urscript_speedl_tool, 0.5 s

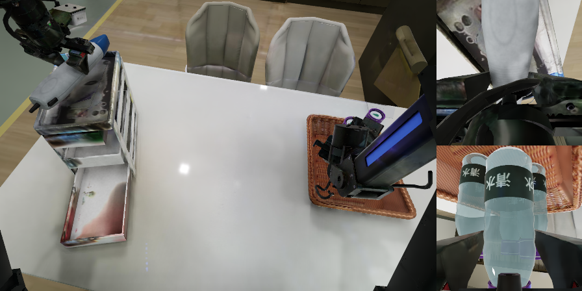R 356 549 388, 53 57 63, -77 3 63, 55. L -312 387 500, 7 96 26, -95 -2 31, 54. Camera 693, 2 80 60, 100 -3 0

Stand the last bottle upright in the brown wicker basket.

speedl(in_tool([0.095, -0.008, 0.044, 0.02, 0.00, -0.01]), a=5) # right
rq_move(130) # right
speedl(in_tool([0.009, 0.002, 0.020, 0.01, 0.03, -0.02]), a=5) # left
rq_move(213) # left
